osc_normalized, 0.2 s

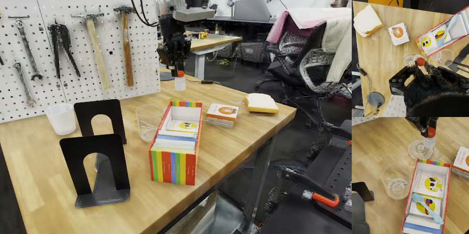R 608 73 180, -13 -3 -99, -12 99 -1, 29. Camera 120 523 382, 65 -58 -49, -67 -74 -1

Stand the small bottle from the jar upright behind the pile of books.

[0.025, -0.132, -0.004, 0.000, 0.000, 0.000, 1.00]
